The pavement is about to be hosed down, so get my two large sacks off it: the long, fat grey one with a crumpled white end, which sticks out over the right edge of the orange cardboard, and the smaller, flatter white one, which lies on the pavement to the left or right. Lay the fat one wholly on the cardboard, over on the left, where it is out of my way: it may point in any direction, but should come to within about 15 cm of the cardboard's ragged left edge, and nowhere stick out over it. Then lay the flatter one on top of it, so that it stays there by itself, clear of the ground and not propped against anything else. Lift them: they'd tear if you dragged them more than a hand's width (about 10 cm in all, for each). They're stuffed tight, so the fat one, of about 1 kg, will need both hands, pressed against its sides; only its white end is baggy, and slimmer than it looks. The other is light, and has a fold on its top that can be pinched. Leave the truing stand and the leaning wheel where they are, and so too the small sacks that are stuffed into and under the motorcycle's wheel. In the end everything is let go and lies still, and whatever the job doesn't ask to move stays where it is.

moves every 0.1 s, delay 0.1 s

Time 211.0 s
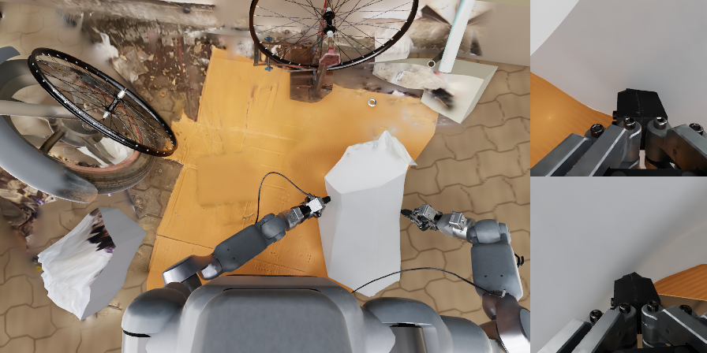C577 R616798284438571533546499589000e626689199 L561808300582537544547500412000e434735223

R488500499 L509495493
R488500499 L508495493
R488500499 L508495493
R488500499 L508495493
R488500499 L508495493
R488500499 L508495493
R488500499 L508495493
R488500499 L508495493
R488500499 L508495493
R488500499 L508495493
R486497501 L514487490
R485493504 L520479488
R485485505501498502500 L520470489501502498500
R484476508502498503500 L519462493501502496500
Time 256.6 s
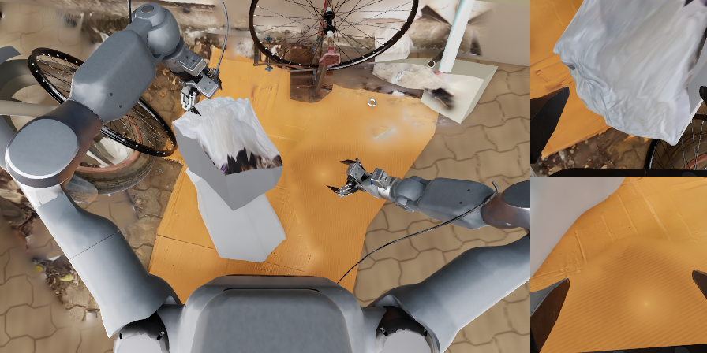C577 R552775316439570537550498587101e622639261 L453720357522597490441505419101e403623285

done
